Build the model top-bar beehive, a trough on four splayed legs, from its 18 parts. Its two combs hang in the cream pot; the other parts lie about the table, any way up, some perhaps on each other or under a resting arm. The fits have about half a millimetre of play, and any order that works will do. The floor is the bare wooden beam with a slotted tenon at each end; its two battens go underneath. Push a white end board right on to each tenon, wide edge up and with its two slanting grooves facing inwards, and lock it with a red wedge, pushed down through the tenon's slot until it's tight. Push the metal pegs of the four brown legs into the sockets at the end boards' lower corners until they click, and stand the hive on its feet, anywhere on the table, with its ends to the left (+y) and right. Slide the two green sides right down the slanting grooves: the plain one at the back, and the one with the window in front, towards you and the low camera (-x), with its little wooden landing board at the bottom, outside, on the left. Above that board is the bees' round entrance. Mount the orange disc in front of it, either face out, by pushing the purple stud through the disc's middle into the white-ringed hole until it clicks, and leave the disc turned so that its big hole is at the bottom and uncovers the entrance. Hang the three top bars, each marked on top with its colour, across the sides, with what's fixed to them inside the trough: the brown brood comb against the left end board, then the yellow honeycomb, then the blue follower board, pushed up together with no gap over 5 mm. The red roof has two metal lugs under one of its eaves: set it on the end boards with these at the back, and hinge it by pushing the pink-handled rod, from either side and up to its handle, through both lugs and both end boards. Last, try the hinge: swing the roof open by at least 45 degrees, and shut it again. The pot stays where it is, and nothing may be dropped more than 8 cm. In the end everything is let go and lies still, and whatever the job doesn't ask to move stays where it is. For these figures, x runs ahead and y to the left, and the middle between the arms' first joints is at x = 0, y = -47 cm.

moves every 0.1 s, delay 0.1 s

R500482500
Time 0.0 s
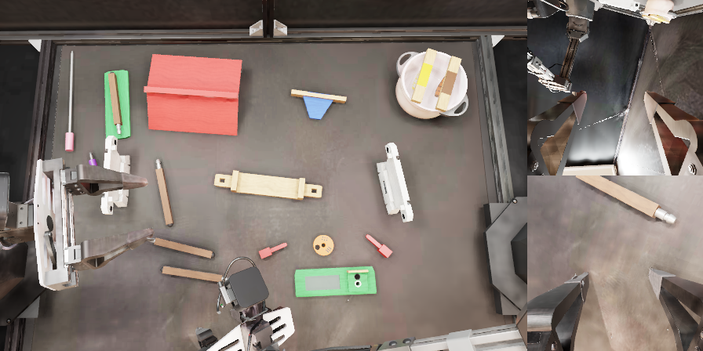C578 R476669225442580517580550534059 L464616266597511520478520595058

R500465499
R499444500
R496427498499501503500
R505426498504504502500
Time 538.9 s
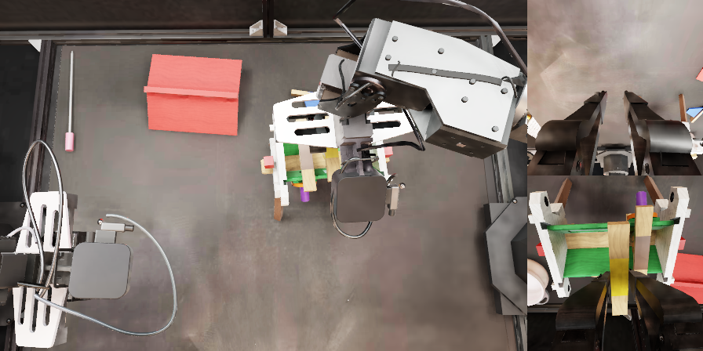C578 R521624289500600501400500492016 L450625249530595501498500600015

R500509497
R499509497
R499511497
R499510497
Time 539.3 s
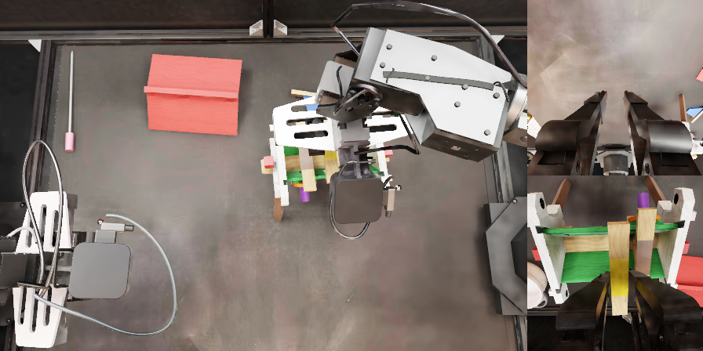C578 R521627289500600501400500492016 L450625249530595501498500600015

R499507498
R499505497
R500503498
R500502497
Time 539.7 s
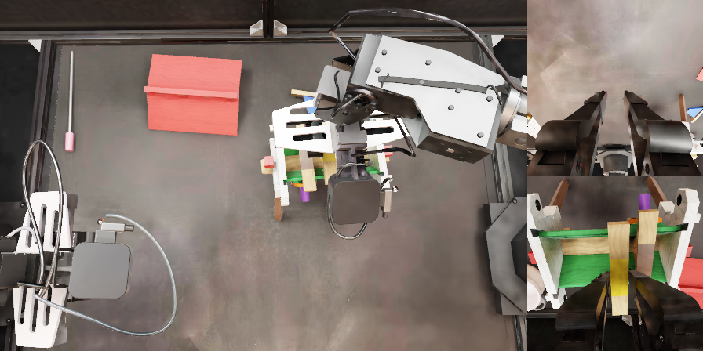C578 R521629289500600501400501492016 L450625249530595501498500600015

R500502498
R500501498
R499501497
R500501498
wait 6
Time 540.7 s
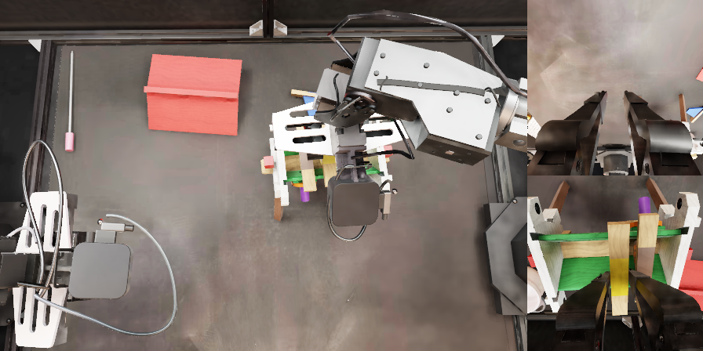C578 R521629288500600501400500492016 L450625249530595501498500600015

R501502500
R500505499
R500506499
R500507499
R500506500
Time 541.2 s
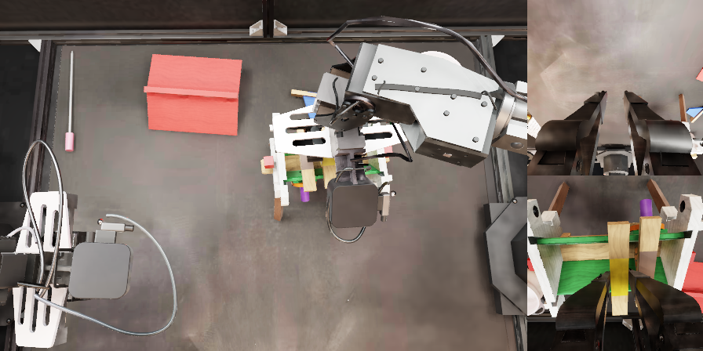C578 R521631288501600500400501492016 L450625249530595501498500600015

R500506499
R500505500
R500503501
R500502501
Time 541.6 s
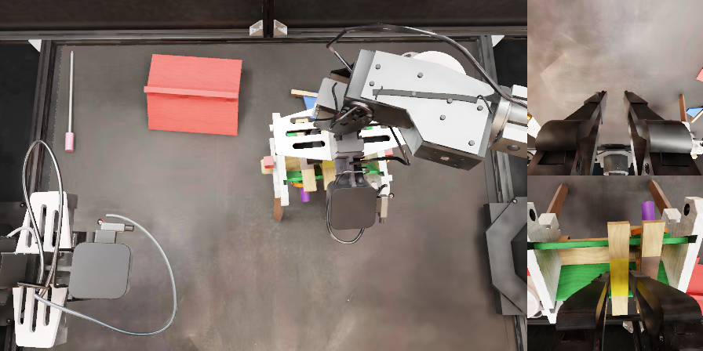C578 R521633288500600501400500492016 L450625249530595501498500600015

hold
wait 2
R500501501500500500514
R500501500500500500508
R500500501500500500505
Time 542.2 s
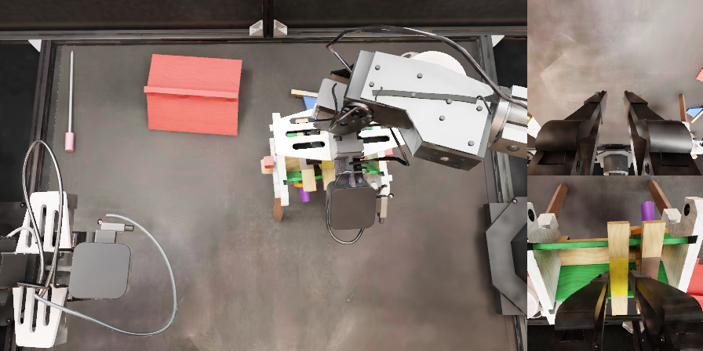C578 R521633288500600501400500492024 L450625249530595501498500600015

hold
hold
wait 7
R503486505500500501500 L507505512500502500500
R506472510499500503500 L514510525499503500500
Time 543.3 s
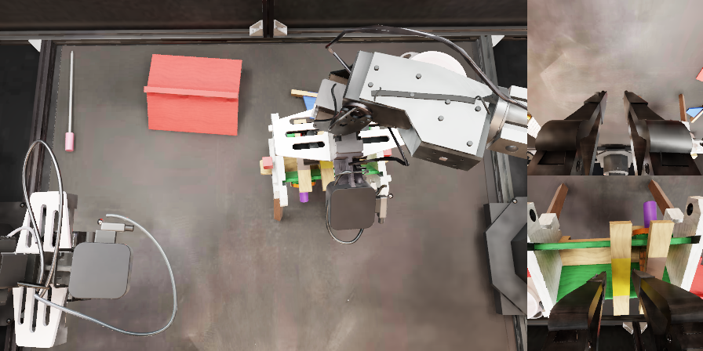C578 R521633288501600500400501492024 L451625249530595500499500600015

R505473510499500503500 L513509524
R509471517499500506500 L514509525499501499500
R513471523498500507500 L517509525499504498500
R516469529498501509500 L519511531499504498500
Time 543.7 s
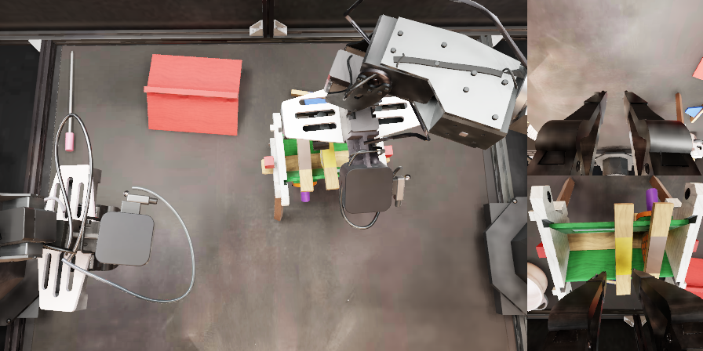C578 R524625293498600497400497490024 L455630259530595499505500600015

R518471532498501510500 L520512534499503498500
R518474532497501510500 L521512534499503498500
R519476531497501510500 L521511532499503498500
R518484532498501510527 L521511533498503498500
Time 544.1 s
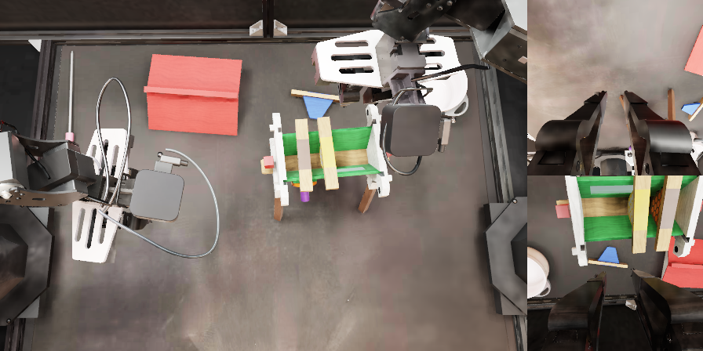C578 R531618304488599493401487492024 L461635271530595497510500599015

R518491531498501509527 L522511534498503498500
R517497528498501508516 L521510532499503498500
R515500524498501508500 L522510532499503498500
R512505519498500506500 L523510532500503497500
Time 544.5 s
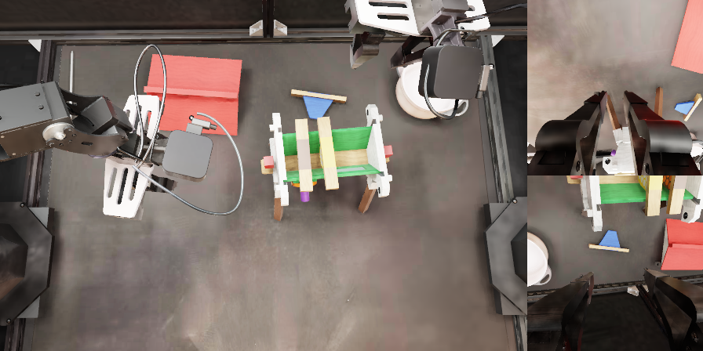C578 R536617315478597490403477492049 L468640282531595494515501599015

R511507516498500505500 L522510532500502497500
R509506513498500504500 L523509531500502496500
R508508511498501503500 L524510531500502496500
R507508510498501503500 L525509531500501496500
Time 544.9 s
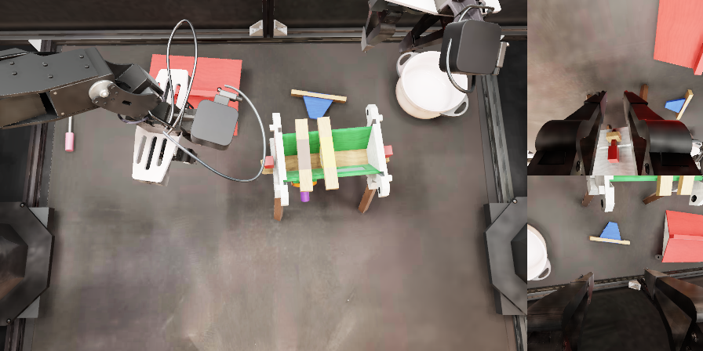C578 R540619320473596488404472492049 L475645294533594493519500598015

R504506506 L526509531501501495500
R502504503 L527510531502501495500
R500503500 L526510529502500495500
R500504500 L526510528502500495500
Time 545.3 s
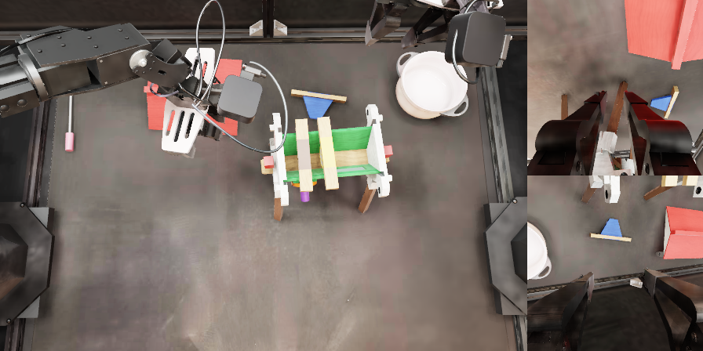C578 R541620322471595487405470493049 L483651304536593494521498598015

R500502499 L528510528502499494500
R500502499 L528509527503499494500
R500502500 L529509526503498493500
L531508526504498492500
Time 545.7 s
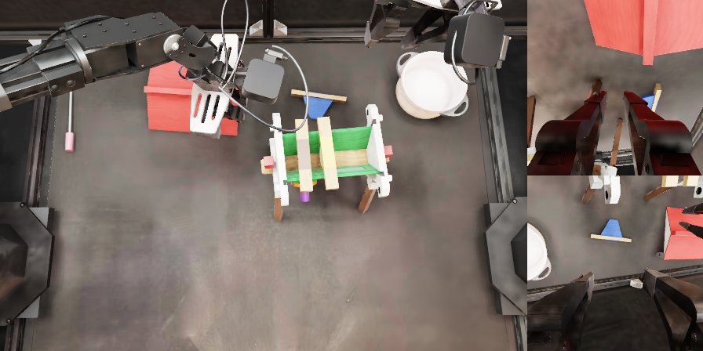C578 R541620322471595487405470493049 L492657313540592497520494598015

L530508523503498492500
L527505520503498493500
L523501518503498494500
L519499514503498495500
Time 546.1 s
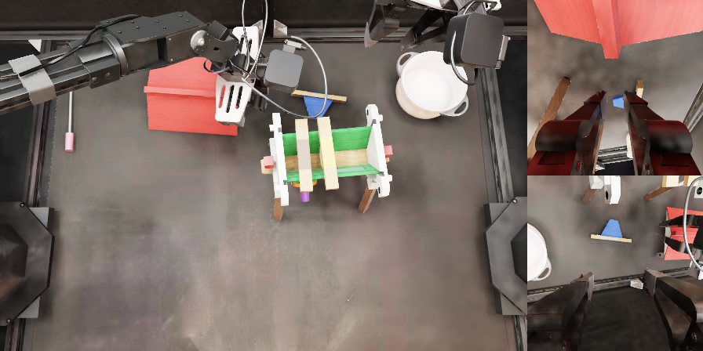C578 R541620322471595487405470494049 L500662321545589501518490598015

L516497512502498495500
L511494508502498496500
L510493506502499496500
L510492507501499496500
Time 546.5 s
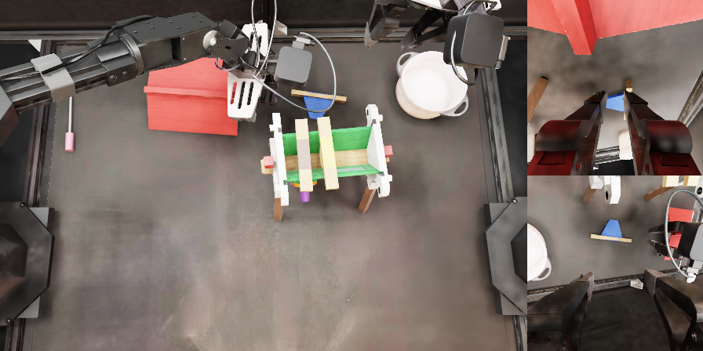C578 R541620322471595487405470494049 L504664323547588504517487598015

L511493506501499496500
L510493506501499496500
L510492506502499496500
L510491507502499496500
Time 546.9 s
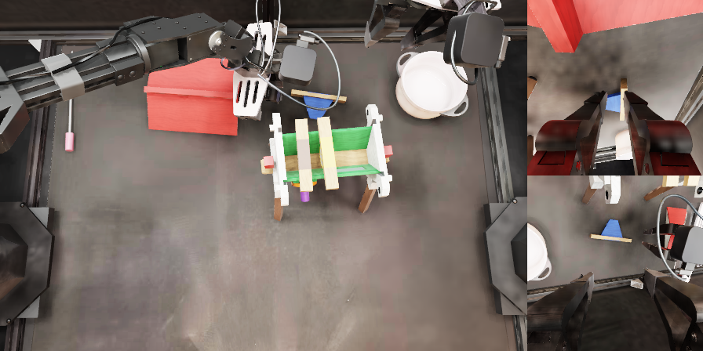C578 R541620322471595487405470494049 L506666325549587505516486598015

L507490505501499497500
L505489502
L504489502
L504488501
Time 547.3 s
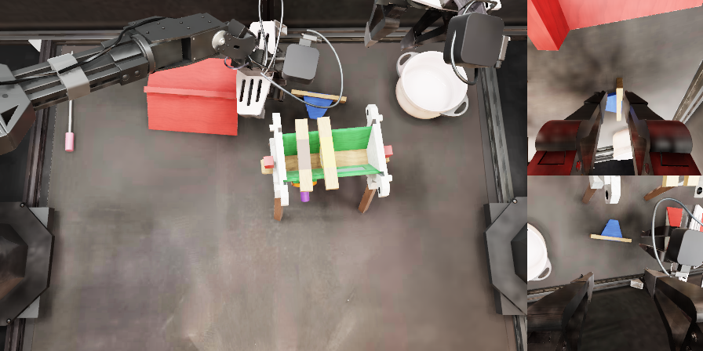C578 R541620322471595487405470494049 L507666326549587505515485598015

L503490501
L504488501
L503489502
L503489501
L502492500
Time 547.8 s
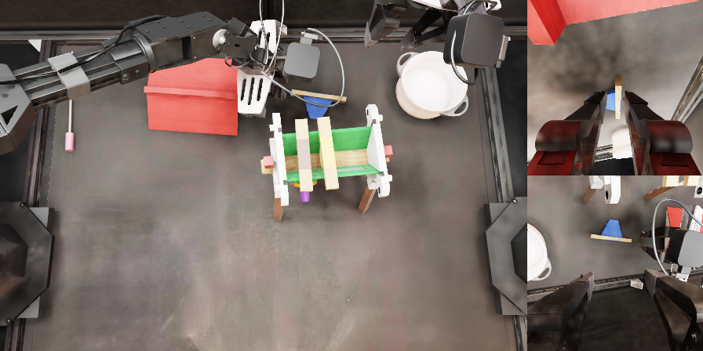C578 R541620322471595487405470494049 L508666326550587505515485598015

L501493500
L501494500
L501496500
L500497501
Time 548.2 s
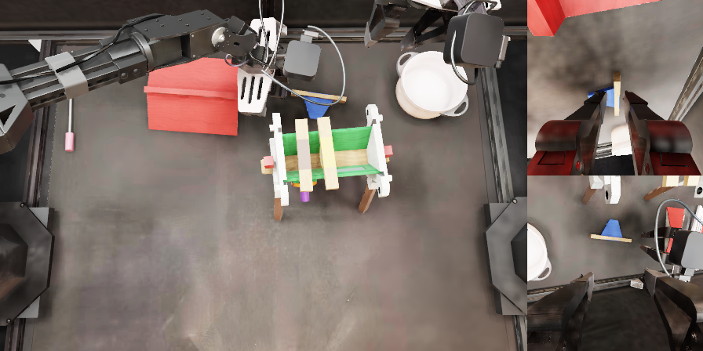C578 R541620322471595487405470494049 L508664326550586506515485598015

hold
hold
hold
hold
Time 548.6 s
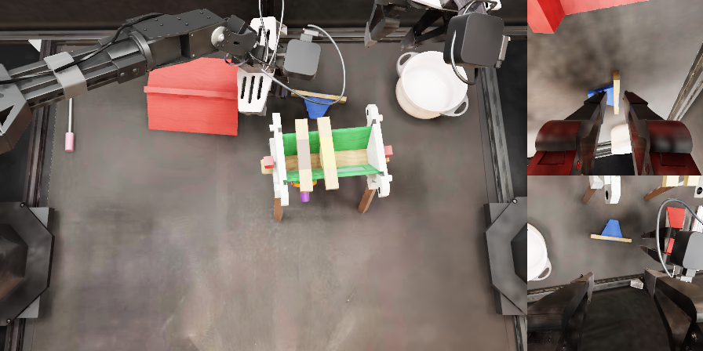C578 R541620322471595487405470494049 L508664326551586506515485598015

hold
L503506501
L506511502
L509516500
L509524499500501501500
L506523498
L506521496
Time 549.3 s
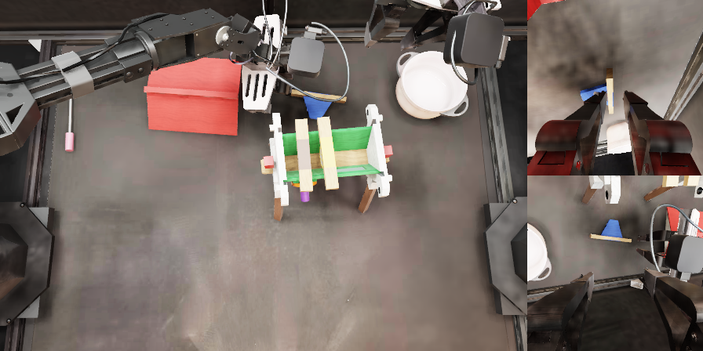C578 R541620322471595487405470494049 L511665328552585507513483598015

L506521495
L507521495
L505519494
L505518493
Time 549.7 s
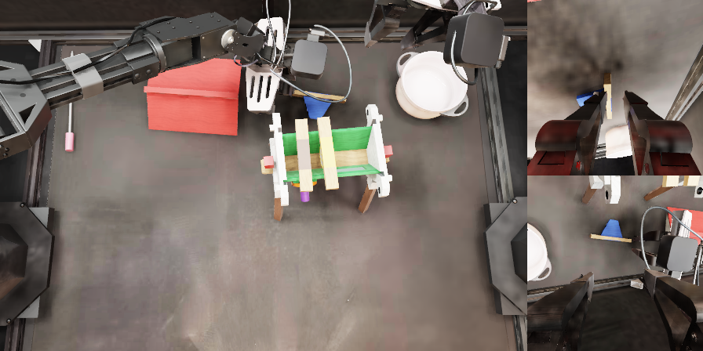C578 R541620322471595487405470494049 L512668329552585508513483598015

L505520494
L505518494
L504518493
L503516494
